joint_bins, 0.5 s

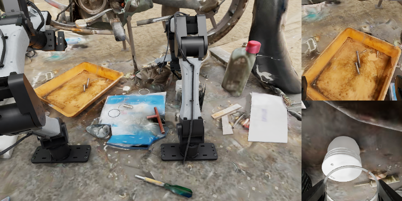R joints 3 119 100 -72 12 -78, 398 -241 87, 0 -20 -98, 99 -15 3, 55. L joints 17 53 66 -49 15 10, 278 272 304, 82 -2 -57, -1 -100 1, 98. Camera -448 -93 636, 76 0 -65, -1 -100 -1

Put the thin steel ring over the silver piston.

128 129 119 138 130 129 130 128 128 128 128 128 128 255
